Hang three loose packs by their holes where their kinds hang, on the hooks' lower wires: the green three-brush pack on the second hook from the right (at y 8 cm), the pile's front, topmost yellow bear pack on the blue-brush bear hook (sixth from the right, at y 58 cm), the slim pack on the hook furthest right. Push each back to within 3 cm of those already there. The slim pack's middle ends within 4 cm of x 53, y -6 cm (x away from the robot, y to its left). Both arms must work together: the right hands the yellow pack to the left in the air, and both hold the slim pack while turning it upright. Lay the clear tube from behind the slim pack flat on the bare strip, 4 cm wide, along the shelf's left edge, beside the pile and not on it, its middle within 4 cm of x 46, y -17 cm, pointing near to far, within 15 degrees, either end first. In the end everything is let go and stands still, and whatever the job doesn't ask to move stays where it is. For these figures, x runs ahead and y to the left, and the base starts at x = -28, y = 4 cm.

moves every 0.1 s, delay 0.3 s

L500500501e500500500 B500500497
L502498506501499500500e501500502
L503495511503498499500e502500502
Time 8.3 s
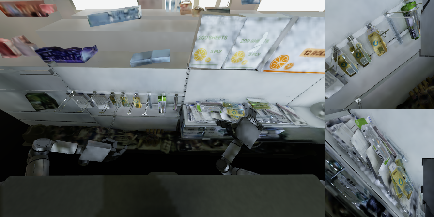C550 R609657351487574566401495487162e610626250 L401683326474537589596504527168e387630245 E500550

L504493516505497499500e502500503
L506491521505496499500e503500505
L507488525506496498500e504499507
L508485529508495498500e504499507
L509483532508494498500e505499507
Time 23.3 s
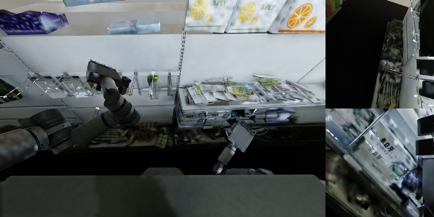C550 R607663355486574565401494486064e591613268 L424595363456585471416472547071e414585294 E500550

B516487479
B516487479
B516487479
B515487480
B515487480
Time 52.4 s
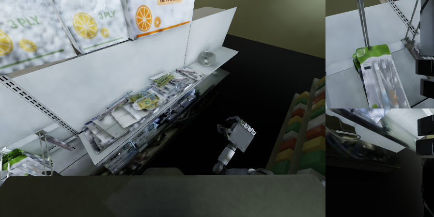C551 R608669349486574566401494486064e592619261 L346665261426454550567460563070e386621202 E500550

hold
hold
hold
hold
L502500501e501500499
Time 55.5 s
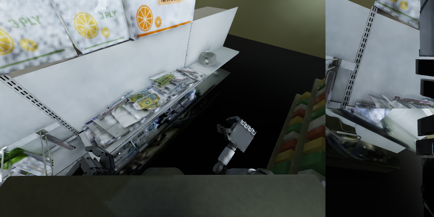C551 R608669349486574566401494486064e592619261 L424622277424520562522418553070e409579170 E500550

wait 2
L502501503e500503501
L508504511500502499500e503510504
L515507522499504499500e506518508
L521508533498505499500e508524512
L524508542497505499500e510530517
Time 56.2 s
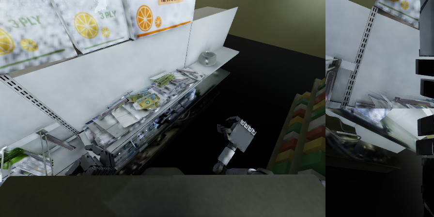C551 R608669349486574566401494486064e592619261 L424622279424521561521418554070e410580171 E500550

L524505549497505500500e512534522
L522501556498503501500e514537529
L517495560497501501500e515537534
L511487562497498500500e516535539
L502475563499495499500e516532543
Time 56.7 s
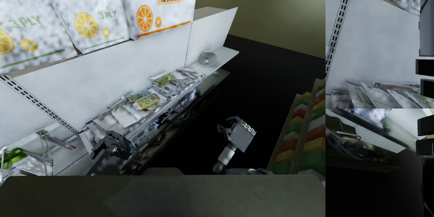C551 R608669349486574566401494486064e592619261 L435627297430526566524421557070e414593177 E500550

L496467560500493498500e516528546
L489458555501490497500e515523548
L484453548502488495500e514517547
L481449539503487493500e513511544
L480449530504488492500e512507540
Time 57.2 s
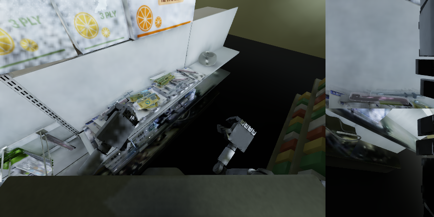C551 R608669349486574566401494486064e592619261 L438618332425532558518425563070e423611201 E500550

L481451522505489492500e510504535
L483458515505491492500e508501529
L487469508504493493500e507500520
L493481504502496496500e505499511
L499493502e501500505
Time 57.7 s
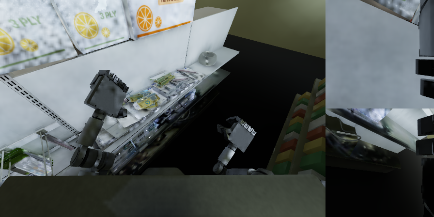C551 R608669349486574566401494486064e592619261 L428593350419540543493420560070e429617222 E500550

hold
hold
hold
hold
L501501500e499501501
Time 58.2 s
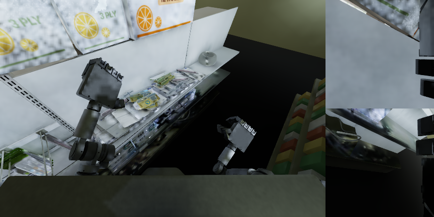C551 R608669349486574566401494486064e592619261 L426585351419543541486419557070e431616227 E500550

L505503502499501497500e499501504
L510505506498502493500e498502508
L516508508496503491500e497503512
L520511509495503489500e493505517
L525512511494504488500e495503520
L530515511492505487500e495501523
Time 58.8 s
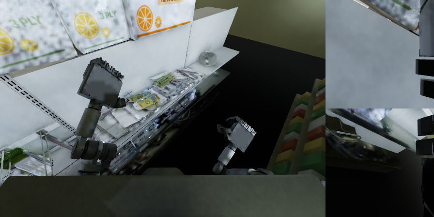C551 R608669349486574566401494486064e592619261 L428587353423550540480422559070e431616230 E500550

L535518509490505487500e496500525
L538519507489505488500e495499527
L539521506488504489500e494498529
L538523503487503490500e494496531
L533524501486502492500e493494532
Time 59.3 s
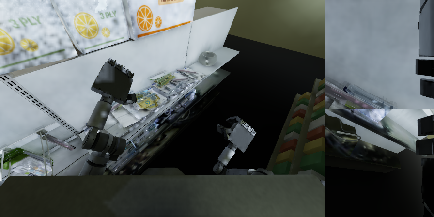C551 R608669349486574566401494486064e592619261 L444596358442573535467439572070e428617241 E500550

L526525499485500495500e492491534
L518527497485497497500e492489533
L509527497487494499500e492487532
L498525497488491501500e491485532
L487520498489489503500e492482531
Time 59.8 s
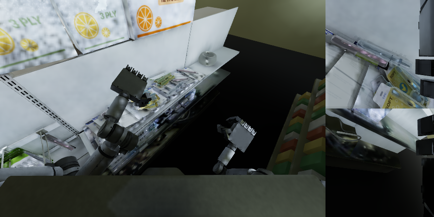C551 R609669349486574565401494486064e592619261 L461610359456589513460468586070e425614258 E500550

L478515500491486504500e492481529
L470510501493483504500e493479528
L464505501495482505500e492479525
L460500501497481505500e493479523
L458495501499480505500e494479520
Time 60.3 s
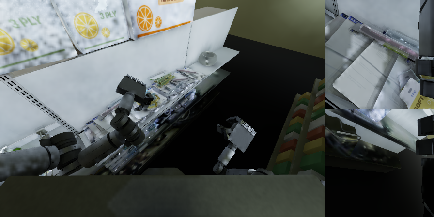C551 R609669349486574565401494486064e592619261 L456622357456588484442486580069e420605274 E500550

L460491500500481505500e494480517
L463488499501482504500e495482514
L467488499502484504500e495484512
L474490499502488503500e495488509
L481492499502491502500e496492506
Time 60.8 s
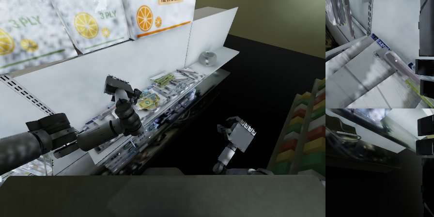C551 R609669349486574565401494486064e592619261 L436621357459584465418483555069e417594285 E500550

L489495499501495501500e498495503
L495498499e499499501
hold
hold
hold
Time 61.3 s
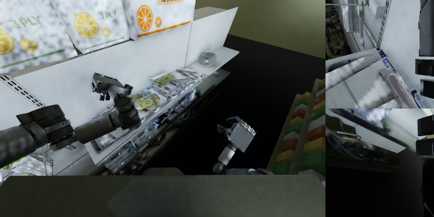C551 R609669349486574565401494486064e592619261 L425617356462584461411478539069e415589289 E500550

hold
L491517499500498500500e493509497
L474550494500496500500e479526490
L471555490500496501500e476529488
L485527493e488514493
L496506498
hold
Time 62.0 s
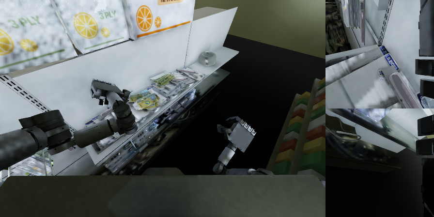C551 R609669349486574565401494486064e592619261 L418629355464584459409479536069e411594287 E500550

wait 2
L499501500500500500510
L499502501500500500510
L499505501500500500517
L498507502500500500514
L498509501500500500505
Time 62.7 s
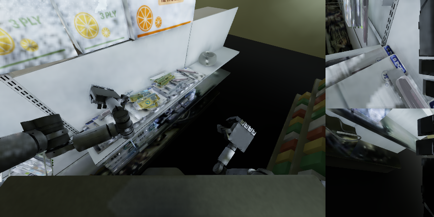C551 R609669349486574565401494486064e592619261 L416634354464584459409478535078e408598286 E500550

L499511500e503508493
L500511500e504508493
L500510499
L499508501499500500486
L499507503500500500486
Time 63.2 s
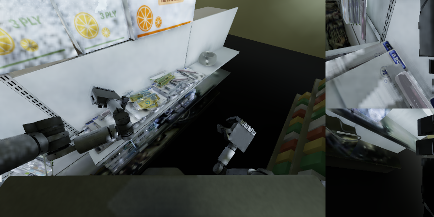C551 R609669349486574565401494486064e592619261 L416637355464584460409478536095e408599284 E500550

L499506503
L498505503
L499504502
L499503502500500500475
L498502503499500500475
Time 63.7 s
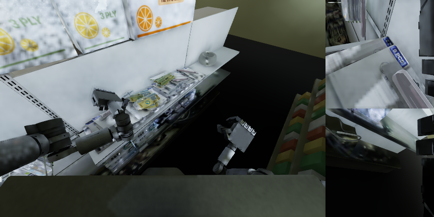C551 R609669349486574565401494486064e592619261 L415641355464584459409478535082e409600283 E500550

L498502504500500500494
L498502504
L499501503
L499501502
L499501502
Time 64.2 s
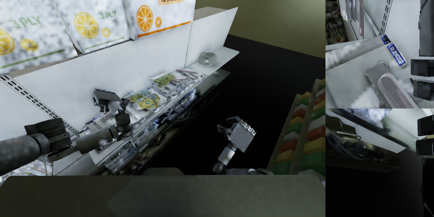C551 R609669349486574565401494486064e592619261 L414643357464584459409478535058e409600283 E500550

L499501502
L499501502
L499502502500500500483
L499502502500500500483
L499502501500500500495
